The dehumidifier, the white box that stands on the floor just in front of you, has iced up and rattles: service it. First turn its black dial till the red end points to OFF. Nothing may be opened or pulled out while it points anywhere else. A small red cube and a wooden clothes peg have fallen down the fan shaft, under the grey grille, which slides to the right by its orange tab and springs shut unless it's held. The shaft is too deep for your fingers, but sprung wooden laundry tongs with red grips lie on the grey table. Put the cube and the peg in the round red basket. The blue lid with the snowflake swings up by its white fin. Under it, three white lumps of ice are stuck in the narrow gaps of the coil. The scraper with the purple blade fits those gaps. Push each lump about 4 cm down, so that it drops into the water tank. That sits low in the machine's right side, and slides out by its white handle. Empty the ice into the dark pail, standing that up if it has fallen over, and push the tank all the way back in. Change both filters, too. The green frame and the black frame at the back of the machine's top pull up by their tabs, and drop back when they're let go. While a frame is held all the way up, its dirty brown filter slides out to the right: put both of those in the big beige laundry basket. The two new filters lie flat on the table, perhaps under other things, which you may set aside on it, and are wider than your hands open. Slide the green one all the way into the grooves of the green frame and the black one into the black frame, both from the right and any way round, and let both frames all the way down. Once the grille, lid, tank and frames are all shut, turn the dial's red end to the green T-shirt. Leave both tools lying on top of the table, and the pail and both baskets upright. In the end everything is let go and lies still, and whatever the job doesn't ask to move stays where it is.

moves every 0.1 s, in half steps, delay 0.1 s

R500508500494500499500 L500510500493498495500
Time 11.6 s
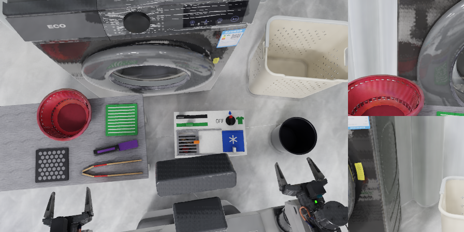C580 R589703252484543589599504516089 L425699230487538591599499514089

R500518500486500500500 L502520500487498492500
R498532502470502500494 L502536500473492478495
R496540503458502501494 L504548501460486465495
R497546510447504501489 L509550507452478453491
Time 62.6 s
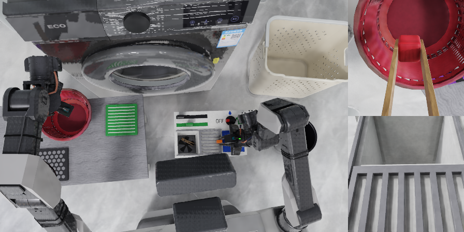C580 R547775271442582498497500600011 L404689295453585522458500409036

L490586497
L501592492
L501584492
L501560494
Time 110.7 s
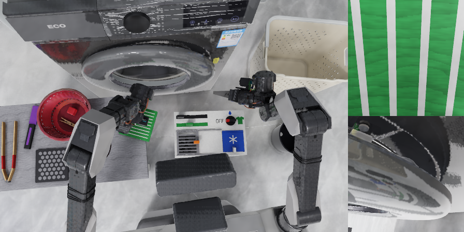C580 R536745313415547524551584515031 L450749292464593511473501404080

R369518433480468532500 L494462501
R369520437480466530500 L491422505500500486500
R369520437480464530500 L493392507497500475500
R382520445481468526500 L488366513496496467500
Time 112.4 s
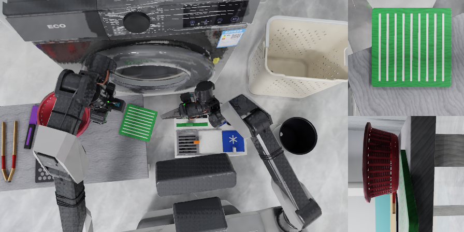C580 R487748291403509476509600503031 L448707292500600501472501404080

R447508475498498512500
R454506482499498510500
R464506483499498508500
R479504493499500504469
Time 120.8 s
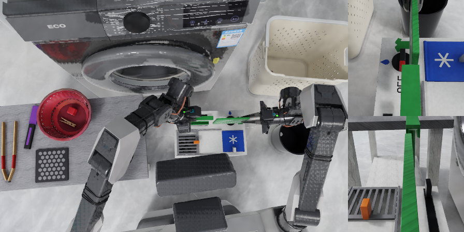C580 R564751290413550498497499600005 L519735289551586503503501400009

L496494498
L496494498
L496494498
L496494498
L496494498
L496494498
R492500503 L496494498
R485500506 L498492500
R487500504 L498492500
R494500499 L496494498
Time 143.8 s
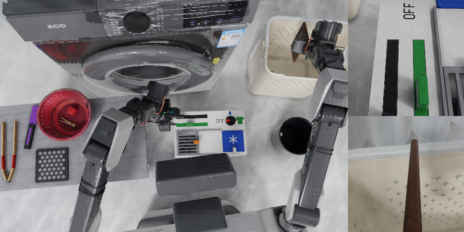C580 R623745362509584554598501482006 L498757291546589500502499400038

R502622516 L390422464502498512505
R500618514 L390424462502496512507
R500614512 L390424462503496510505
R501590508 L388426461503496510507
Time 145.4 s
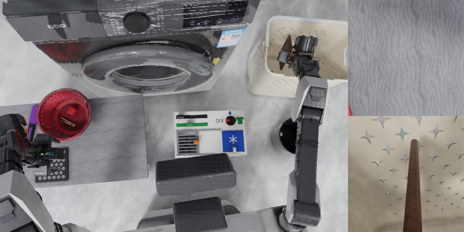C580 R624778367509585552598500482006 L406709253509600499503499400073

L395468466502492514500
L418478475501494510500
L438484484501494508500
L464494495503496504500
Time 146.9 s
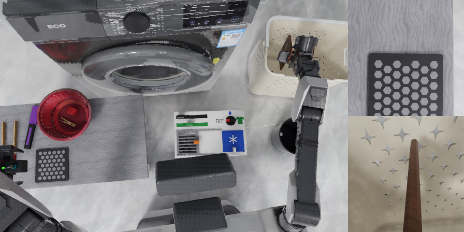C580 R624778367509585552598500482006 L386702246500600500507500400078

R498500500500500500527 L478552501
R498500500500500500519 L469592494
L459618493
R499476494 L455632492494498497500
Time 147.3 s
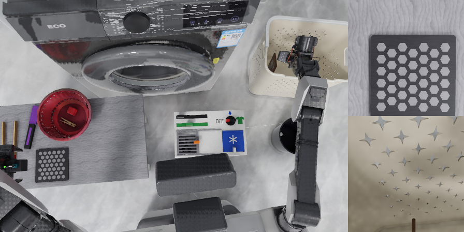C580 R624778367510584553598500482031 L379714247497600502506503400078

R499452490 L455636492494498497500
R497400490 L465622493497500496500
R495362489 L471608490495498495500
R474370468501494506500 L487584492
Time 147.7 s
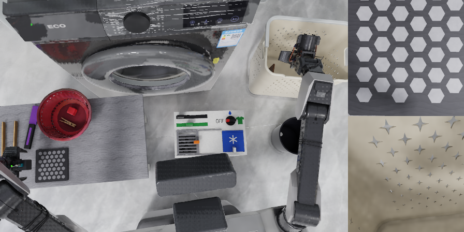C580 R622769363509586550598501481031 L369738247498600502507502400078

R451396445496488514500 L501566496
R424432420487482523500 L521540497
R409456408485480526500 L531522498
R399464404484478528500 L546508500
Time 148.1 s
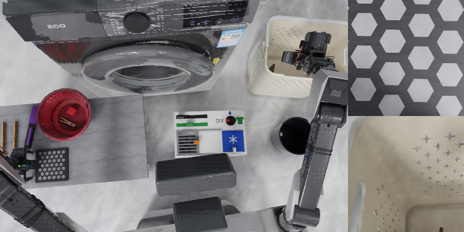C580 R612752352494588547599512490031 L369749246499600501508501400078

R397466404484478528500 L558502503500498500500
R397466406484478528500 L570502505
R395468406484476528500 L570500503
R395474406482476528500 L570500503
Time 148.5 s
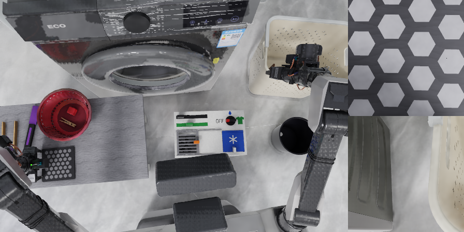C580 R593748335472589535595530502031 L377749247497600501509501400078

R395478406482476528500 L570500503
R393482408482476530500 L570500503
R391484407482476532500 L570500503
R388490411482476532500 L570500503
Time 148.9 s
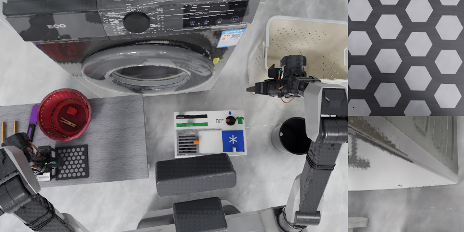C580 R569743315445583515584553513031 L391749248498600501510501400078

R386494413480474530500 L568500503
R384498415480474532500 L566500502
R384502417480474534500 L566500502
R384512417478472531500 L568500503
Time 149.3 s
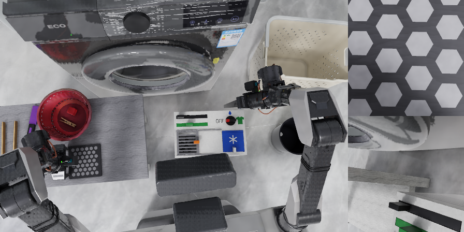C580 R546740298427568494566573520031 L403750250498600501510501401078

R381518418478472531500 L568500503
R379522422478472533500 L568500503
R379524424478472533500 L568500503
R378530428478472531500 L568500503
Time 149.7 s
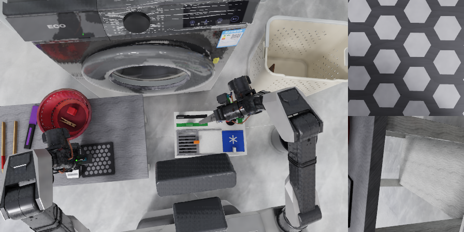C580 R522742283416546471542589519031 L415750251498600501510501401078

R378532430478470531500 L568500503
R389534437478474529500 L566500502
R402534443481478526500 L566500500
R427530456486482518500 L564500502
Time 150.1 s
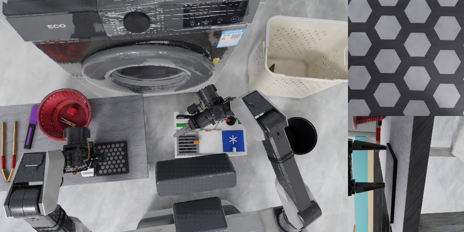C580 R499745272415520451517598511031 L427750252500600501510501401078

R446524467490486513500 L564502502
R472516482495494505500 L564502502
R493510493 L566502502
R502504500 L560502502
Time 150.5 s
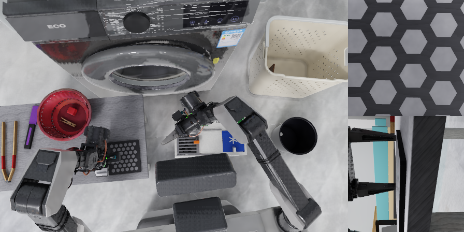C580 R489749266419511443508599507031 L439750252499600501510501401078

L552502503
L546500502
L542500501
L538502501
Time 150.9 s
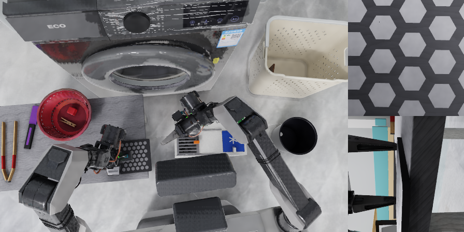C580 R489749266418511443508599507031 L448750253500600501510501400078

L534500500
L522500499
L510500499
hold
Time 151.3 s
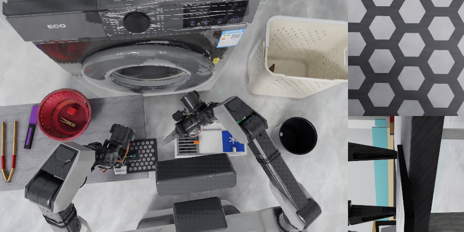C580 R489749266418511443509599507031 L454750254501600501509501400078

hold
L494482497
L488462498
L488424502
L491398505
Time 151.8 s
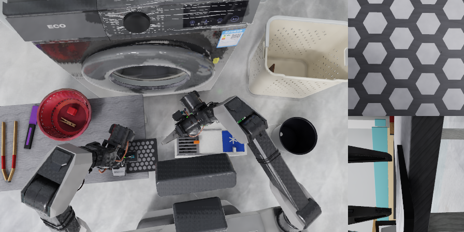C580 R489749266418511443509599507031 L452745252500600498509498400078

L495376509
L499368510
L501378510
L501394508
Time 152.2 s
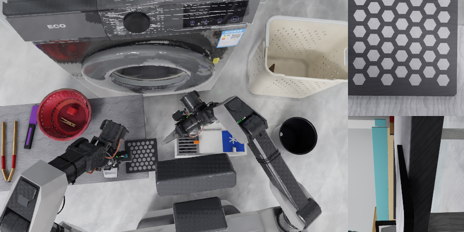C580 R489749266418511443509599507031 L451722252499600498509498400078

L499422506
L499442506
L500468502
L502488502
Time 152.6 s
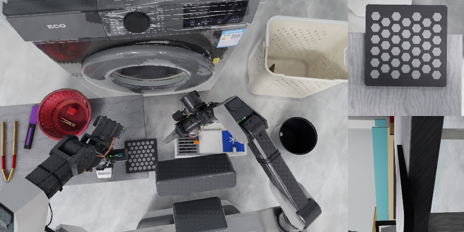C580 R489749266418511443509599507031 L451708253500600500509500400078

hold
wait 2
R483500490498500504500
R466502482495500507500
R455500470493498511500
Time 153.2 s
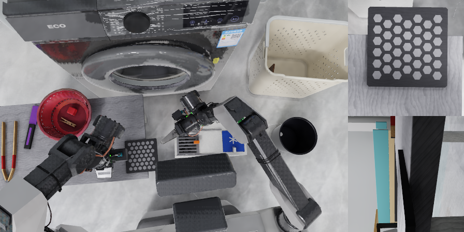C580 R487748267417509444507600506031 L451708253500600500509500400078

R455504460493496511500
R466506465495496507500
R475504473495498505500
R486502484498498504469
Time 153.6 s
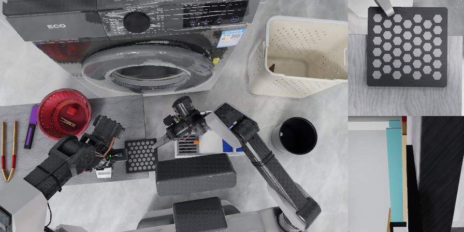C580 R480748262418502444501600501031 L451708253500600500509500400078

R495502489500498502469
R499502496500500500483
R498500498500500502495
R499498496500498502495
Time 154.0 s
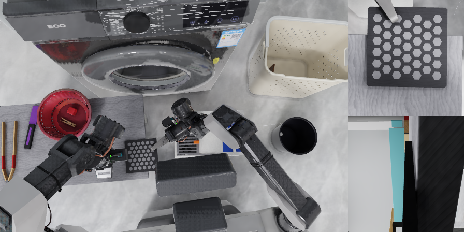C580 R479749260418501443500600501006 L451708253500600500509500400078

R499500496500498500495
hold
hold
hold
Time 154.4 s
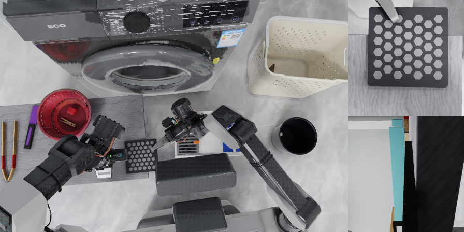C580 R479749260418500443500600500006 L451708253500600500509500400078

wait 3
R516476504
R530454506502502500495
R569438527526510505495 L517516512501502496500
R598432551551520513495 L533534524499502492500
R620434570557524509495 L559562544500502486492
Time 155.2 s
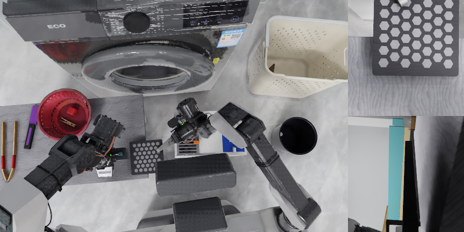C580 R487743260416505445498599513006 L452709255502600502509502400078

R624438568561522510495 L577582556498502482493
R629450567562520506495 L583592559499504480489
R631462565564518502495 L585596559497504479492
R631480565563514498495 L585596563499504480489
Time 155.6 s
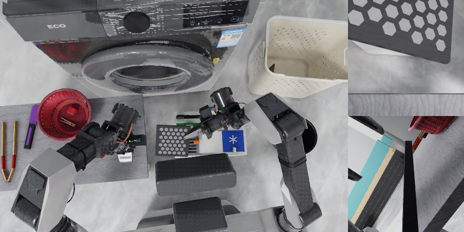C580 R512734273410520463495583556006 L468723266516599502507501400066

R631492565563512496495 L584598565499504480492
R631512563559508493495 L585598563499502480489
R631526563558506491495 L584598565501502480492
R627542563554504491495 L584598565501502480489
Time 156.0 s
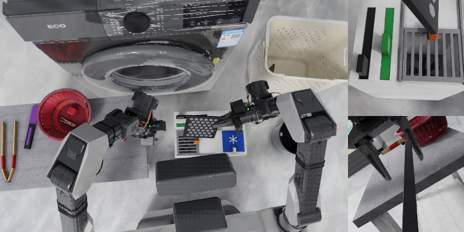C580 R537735284409536480498547588006 L486740279532595503505501400052

R625554560550500490495 L585598563499504480492
R612560551540500489495 L575590558498504482491
R601558545534500490495 L566584553500502484494
R569546531525500491495 L547566540500500488494
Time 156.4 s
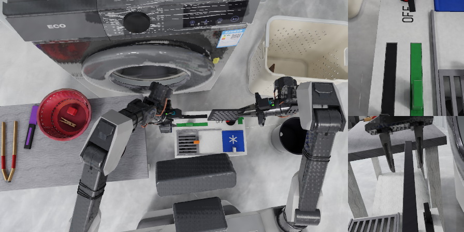C580 R560744296412546493497511599006 L503756292545589502503501400039

R543536524517502494495 L535550529501500492500
R503518508510500497495 L516530514
R477506503 L503512506
R476498495
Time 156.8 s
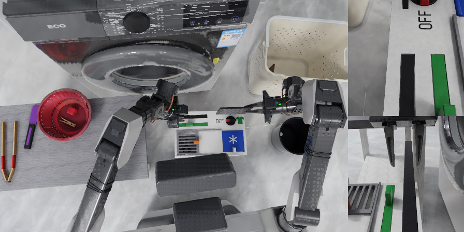C580 R566751300414550499498500600006 L509764296549587503503501400035

R488494496
R500496500
R502496500
hold
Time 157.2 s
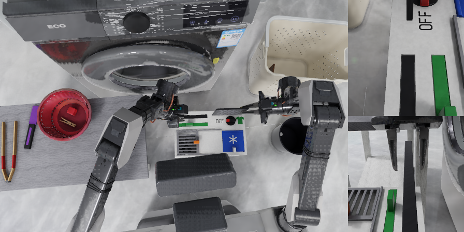C580 R563750299413550498497500600006 L509764297549587503503501400035

hold
hold
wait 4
L500516500
L500534500498502498500
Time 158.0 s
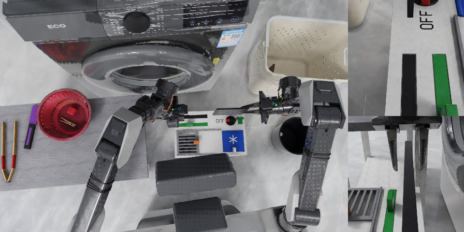C580 R564750299413550498497500600006 L509764297549587503503501400035

L498552498
L496560498
L498548498
L500536500
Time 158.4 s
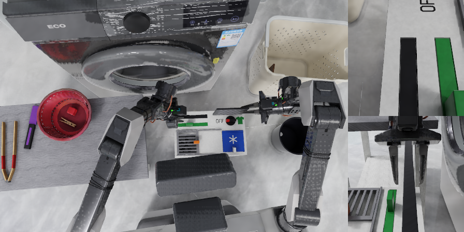C580 R564750299413550498497500600006 L508773297550587501502500400035

L502518500500500500466
L502506502500498500466
L502500502500498500481
L502500498500500500492
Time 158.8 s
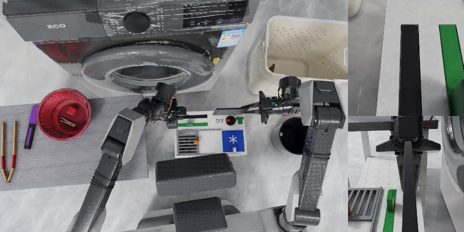C580 R564750299413550498497500600006 L508776297550587502503500400009

L502500498500500500492
L502500498500500500492
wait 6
L500476500
L500454500
L500418502
L500396502
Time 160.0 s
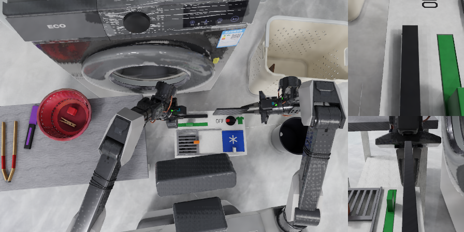C580 R564750299413550498497500600006 L508771297550586502503500400009

L502386502
L502386500
L500394500
L502400500
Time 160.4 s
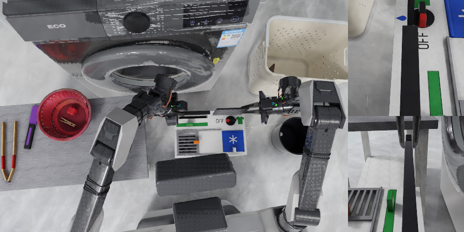C580 R564750299413550498497500600006 L508753297550586502503500400009

L502424498
L500444498
L500460500
L500466498
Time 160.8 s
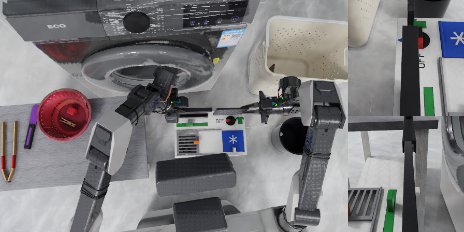C580 R564750299413550498497500600006 L509738297551586502503500400009

L500478498
L500490498
L500492498
L500492498
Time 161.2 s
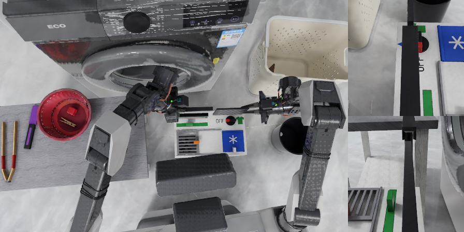C580 R564750299413550498497500600006 L509735297551586502503500400009

L500494498
L500494498
L500492498
L500494498
L500494498
L500494498
L500494498
L500494498
L500496498
L500496498
L500496500
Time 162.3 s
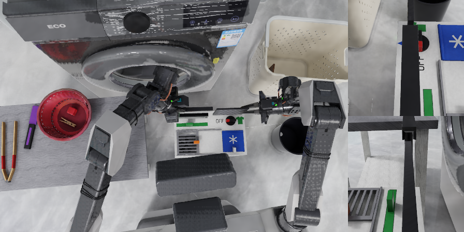C580 R564750299413550498497500600006 L508735297550587502503500400009

L498496500
L498496500
L498496500
L498496500
L500496500
R496500499 L498496500
R490498501498498502495 L498496500
R488496500 L498496500
R486496502 L498496500
